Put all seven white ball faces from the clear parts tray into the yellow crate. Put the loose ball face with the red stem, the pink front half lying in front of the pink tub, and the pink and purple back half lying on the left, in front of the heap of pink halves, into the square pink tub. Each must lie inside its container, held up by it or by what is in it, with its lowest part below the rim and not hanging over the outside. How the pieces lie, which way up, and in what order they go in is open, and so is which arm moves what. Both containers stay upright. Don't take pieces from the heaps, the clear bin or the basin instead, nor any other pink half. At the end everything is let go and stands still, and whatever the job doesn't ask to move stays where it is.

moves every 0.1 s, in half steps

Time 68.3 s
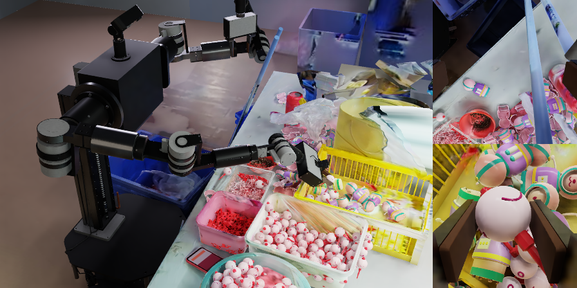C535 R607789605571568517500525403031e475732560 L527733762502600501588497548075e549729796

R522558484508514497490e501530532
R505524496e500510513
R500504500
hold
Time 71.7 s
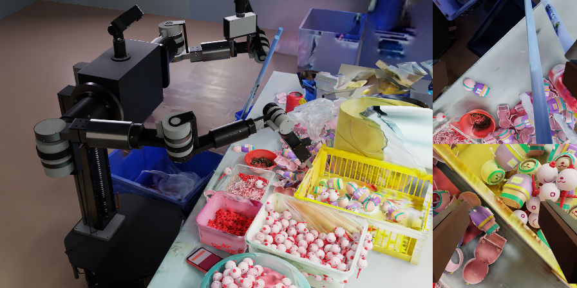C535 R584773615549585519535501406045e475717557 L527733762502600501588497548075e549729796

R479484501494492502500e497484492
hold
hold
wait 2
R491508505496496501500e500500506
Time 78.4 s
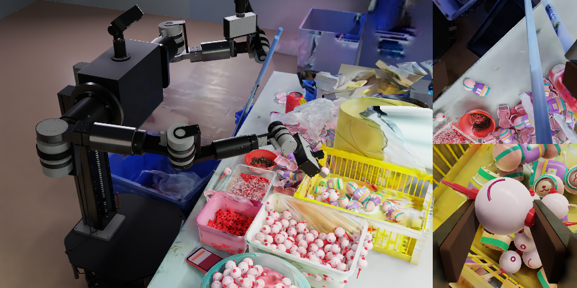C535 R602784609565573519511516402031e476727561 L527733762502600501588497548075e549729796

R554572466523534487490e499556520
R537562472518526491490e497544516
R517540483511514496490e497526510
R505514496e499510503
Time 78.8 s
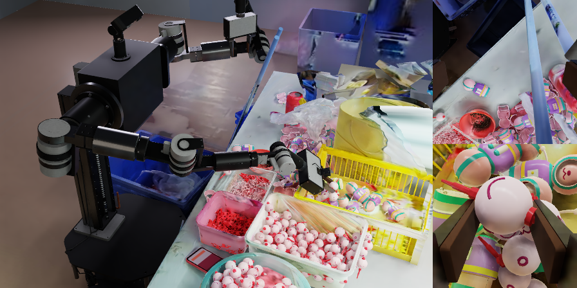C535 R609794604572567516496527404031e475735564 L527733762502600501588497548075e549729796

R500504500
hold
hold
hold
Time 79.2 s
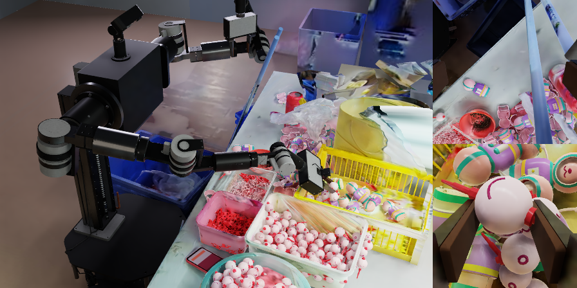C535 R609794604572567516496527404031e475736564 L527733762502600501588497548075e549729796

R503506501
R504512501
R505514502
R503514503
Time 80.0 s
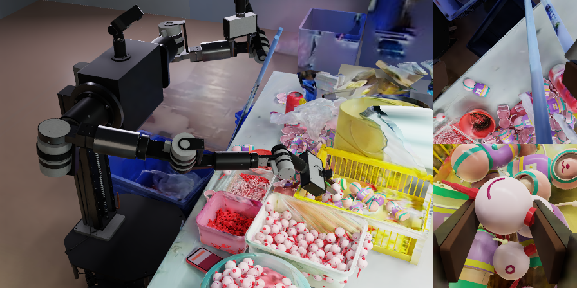C535 R611795604573566516497527404031e476736568 L527733762502600501588497548075e549729796

R496496501
Re499498498
hold
hold
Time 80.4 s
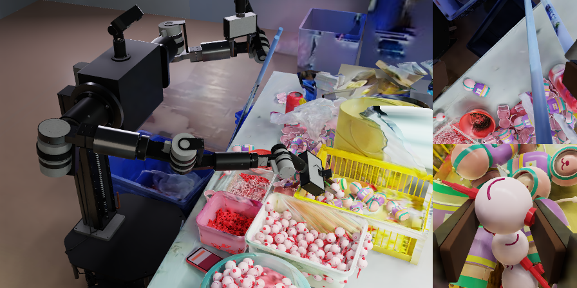C535 R611795603573567516496527404031e475736567 L527733762502600501588497548075e549729796

R500498500498500501514
R500498500498500501514
R501500502500500500505
hold
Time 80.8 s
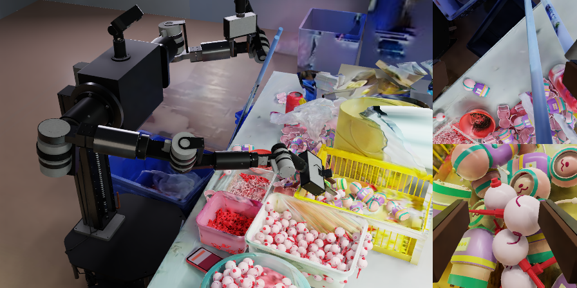C535 R611795603573567516496527404044e476735567 L527733762502600501588497548075e549729796

hold
hold
R495488498
R490478497
R490476495
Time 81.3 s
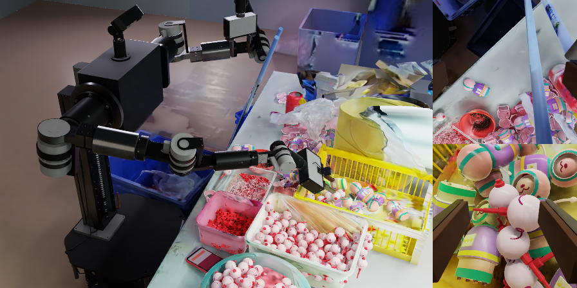C535 R609792604573567516496527404044e475735563 L527733762502600501588497548075e549729796

R495486498
R501496496
hold
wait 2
R497494503502500499500e499500492
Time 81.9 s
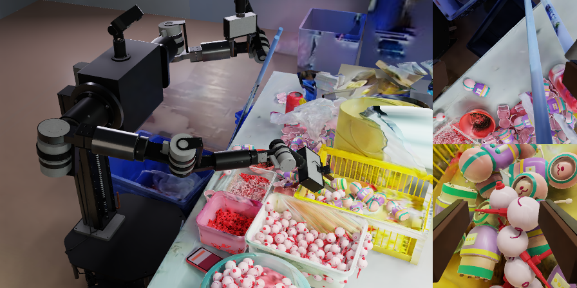C535 R609791603573567516496527404044e475734560 L527733762502600501588497548075e549729796

R491474510509500501500e498494477
R479454518517502505500e497482463
R461442527520504508500e494474449
R440442528521504512500e492468435
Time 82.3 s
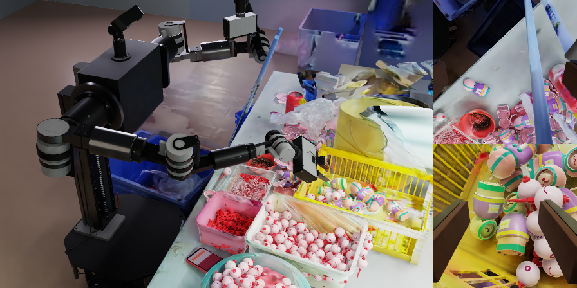C535 R603782608570567522493537407044e475731553 L527733762502600501588497548075e549729796

R417450528521504516500e486464426
R396464523518506521500e481460424
R380480515516506526500e477460425
R372494506512506528500e475460430
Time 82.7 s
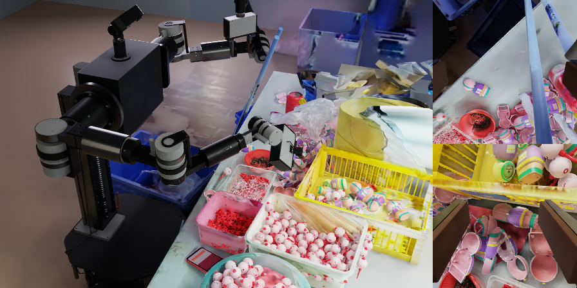C535 R576775614557576531480549415044e470722536 L527733762502600501588497548075e549729796

R373506495508508527500e473464435
R385514488502508525500e475470447
R411512488502508518500e479476461
R448508491502504510500e487486477
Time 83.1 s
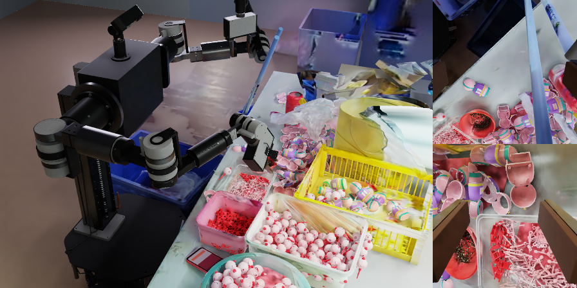C535 R553777613546584530467548418044e466716525 L527733762502600501588497548075e549729796

R482502496e495496493
hold
hold
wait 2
R493506505499502503500e501498504
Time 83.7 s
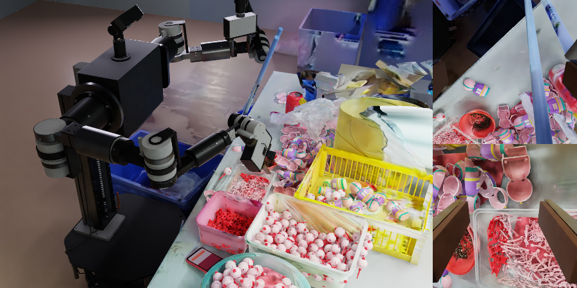C535 R552777612545584530466547418044e465715525 L527733762502600501588497548075e549729796

R468520518500506511500e504496511
R437536531499508522500e509494518
R412550538498510529500e512490528
R393558539494516532500e514488533
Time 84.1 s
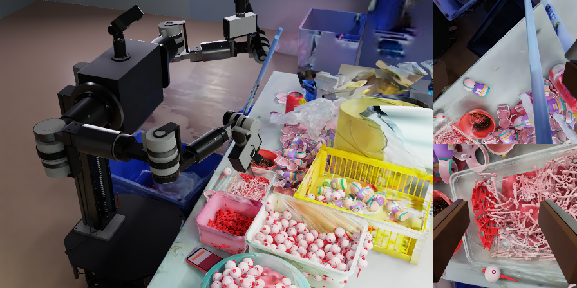C535 R536787619531592525451538422044e467714529 L527733762502600501588497548075e549729796

R379560531489518534500e514488538
R373558520484518533500e514488540
R377554508481520530500e512488540
R389544499480520526500e512488538
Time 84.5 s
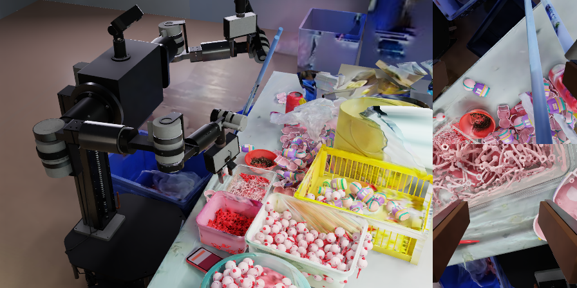C535 R508799622510599510432514428044e470711537 L527733762502600501588497548075e549729796

R406534491482518521500e509490531
R430522489486512516500e506492521
R459512493490506508500e504494516
R487504498e503498508
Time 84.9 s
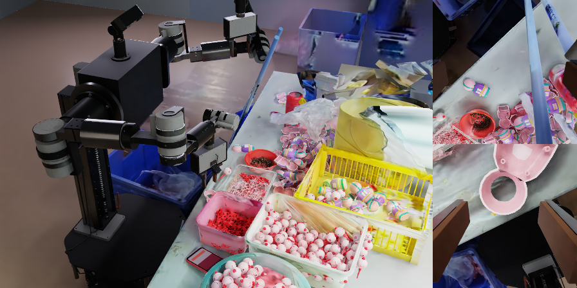C535 R495803620500600500426500433044e471710542 L527733762502600501588497548075e549729796

hold
hold
hold
hold
R500512500500500500517
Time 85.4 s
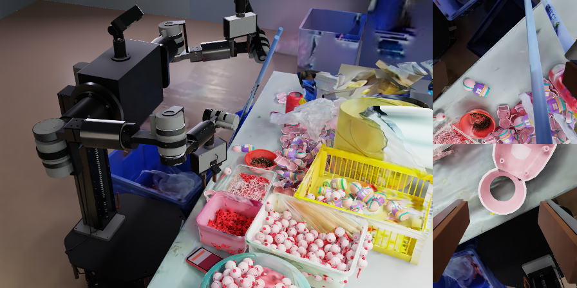C535 R495803620500600500426500433044e471710542 L527733762502600501588497548075e549729796

R501524502500498500517
R499528503501498502505
R499528503501498502500
R501528502500496500500
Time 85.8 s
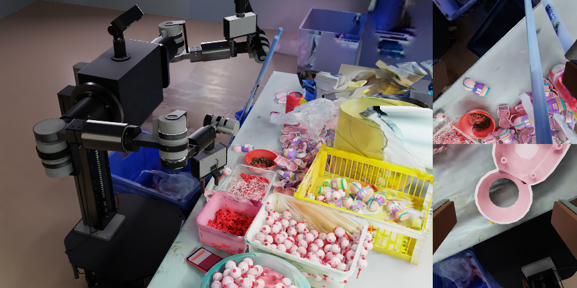C535 R496810621500600500427500432062e472714543 L527733762502600501588497548075e549729796

R500516500
R500514500
R500524500
R498528501
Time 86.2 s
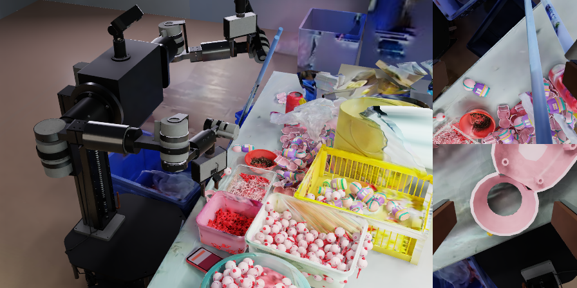C535 R496814621500600500427500431062e472716543 L527733762502600501588497548075e549729796

R498528501
R500526500
R500514500500500500470
R498504501500500500470
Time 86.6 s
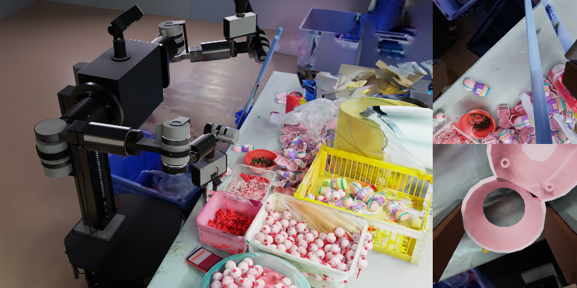C535 R496818621500600500427500431044e473719543 L527733762502600501588497548075e549729796

R498502501500500500489
R500500500500500500489
R500500500498500501489
R496490501
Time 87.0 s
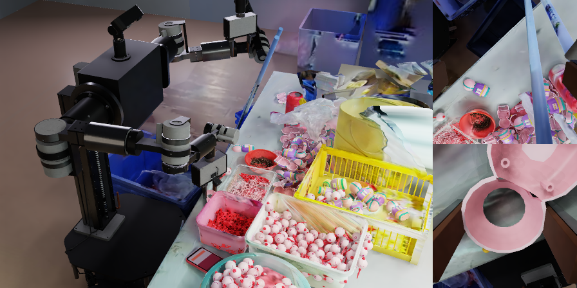C535 R496818621500600500427500431044e473719544 L527733762502600501588497548075e549729796

R492478503
R491474503
R493474505
R495476504e498494494
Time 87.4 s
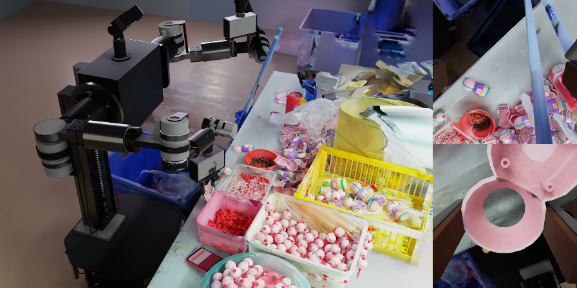C535 R493813621500600499427499431044e472715544 L527733762502600501588497548075e549729796

R492476503e498496494
R491474505
R493474505
R493474505
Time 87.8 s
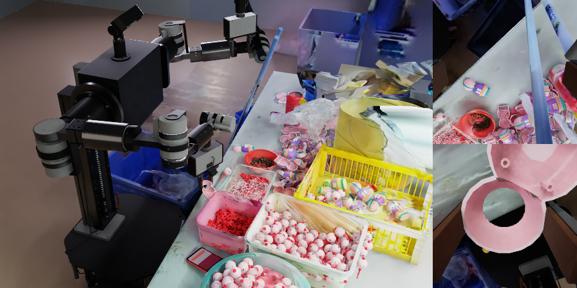C535 R492807622500600499427499431044e472713544 L527733762502600501588497548075e549729796

R492476503
R496486501
hold
hold
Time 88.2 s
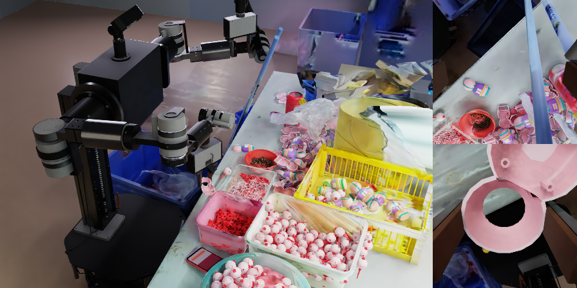C535 R491805623500600499427499431044e471710544 L527733762502600501588497548075e549729796

hold
R504454499e494474496
R504368501e483424495
R499354503e480416497
R501432502e489460498
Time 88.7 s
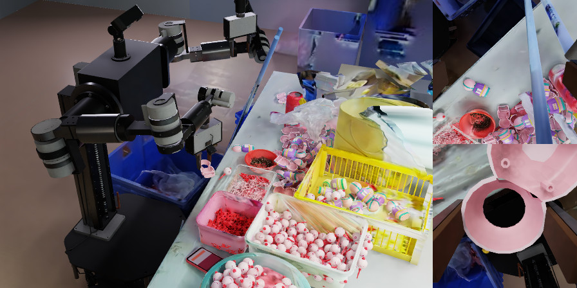C535 R491783623500600499427499432044e469699543 L527733762502600501588497548075e549729796

R502488499
hold
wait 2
R512502481e497500486
R541506432e484502449
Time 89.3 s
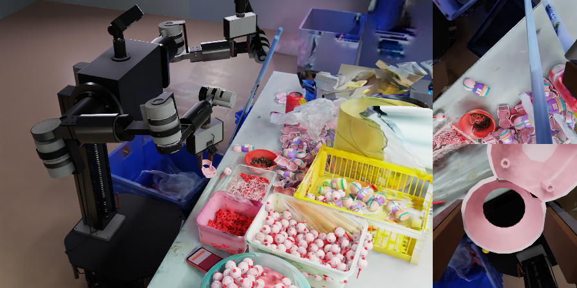C535 R494783618500600499428499431044e468699539 L527733762502600501588497548075e549729796

R566510376e468502412
R569512348502502499490e456504395
R554512355e455504404
R531510402e468504439
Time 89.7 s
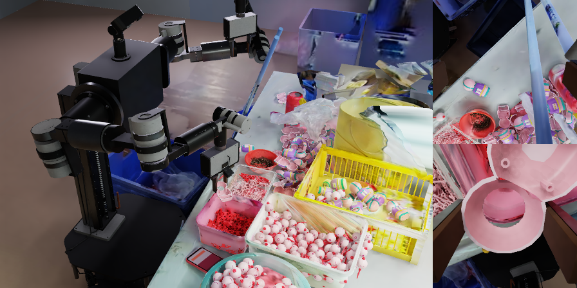C535 R506785592500600500428500431044e460699522 L527733762502600501588497548075e549729796

R510504462e487502477
R500502494
hold
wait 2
R519538470e497522486
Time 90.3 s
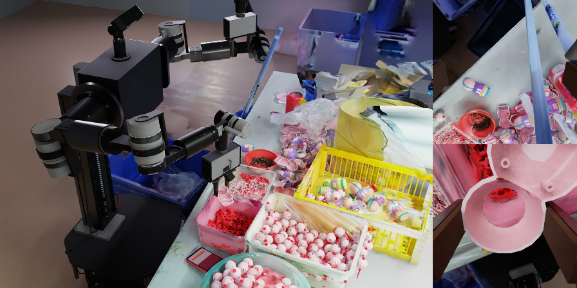C535 R507785587500600500427500431044e459700519 L527733762502600501588497548075e549729796

R545612412e493560464
R538626399498500501490e491566463
R511560449e496532484
R499510492
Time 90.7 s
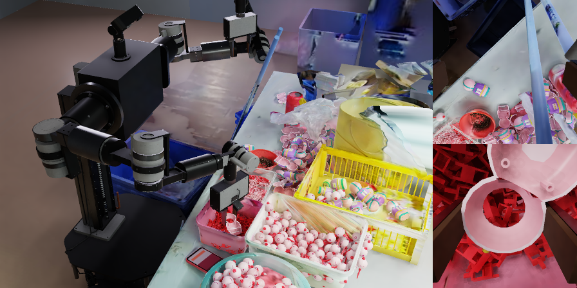C535 R514805571500600499427500431044e457710513 L527733762502600501588497548075e549729796

hold
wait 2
R500510500
R500518500
R500518500
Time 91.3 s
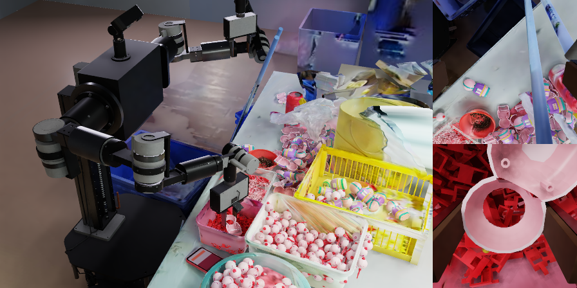C535 R514807571500600500427500431044e458711513 L527733762502600501588497548075e549729796

R500518500
R500516500
R500510500
R500504500500500500516
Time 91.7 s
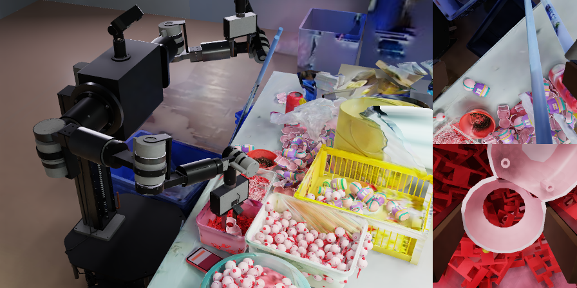C535 R514809571500600500427500431049e458713513 L527733762502600501588497548075e549729796

R500500500500500500516
R500500500500500500506
hold
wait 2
R500488500
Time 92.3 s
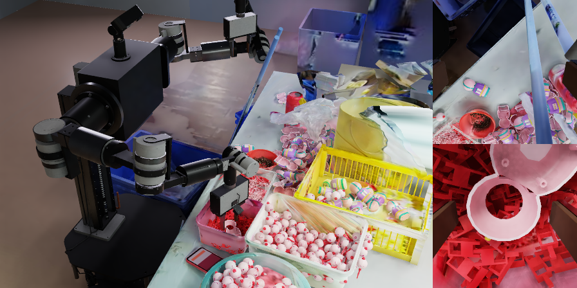C535 R514809571500600500427500431059e458712513 L527733762502600501588497548075e549729796

R500476500
R500472500
R500472500
R502476499
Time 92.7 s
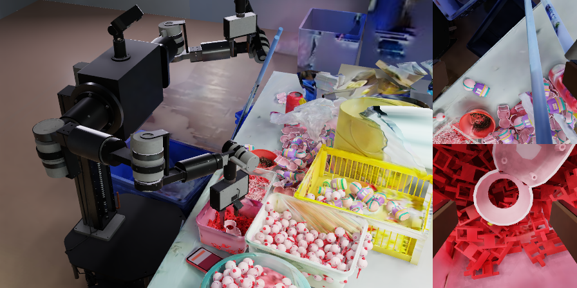C535 R514803571500600499427500431060e457709513 L527733762502600501588497548075e549729796

R502488499
hold
hold
hold
R503446537499490496500e508468523
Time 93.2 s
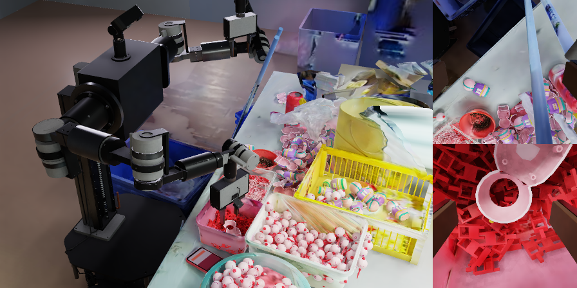C535 R514800573501600499428500430060e457707514 L527733762502600501588497548075e549729796

R499352603494474489500e516408562
R492346609491470488500e513400572
R495430551495486493500e504452535
R499488509
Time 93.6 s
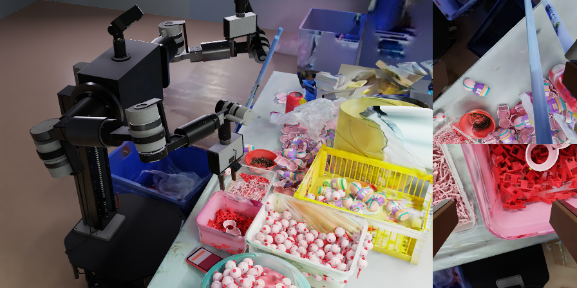C535 R513778588507600496439501421060e460693524 L527733762502600501588497548075e549729796

hold
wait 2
R504508516499496498500e507502512
R513532559495482493500e528510549
R519558612489466487500e549520595
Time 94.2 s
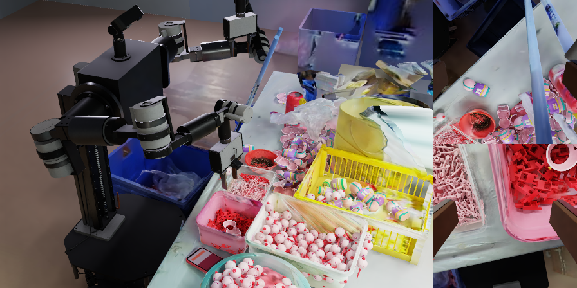C535 R515783598512599494447501415060e463695532 L527733762502600501588497548075e549729796

R513576659488454483500e558530632
R499584692491446482500e551536654
R479580703493444481500e538538659
R461568693496446482500e521536648
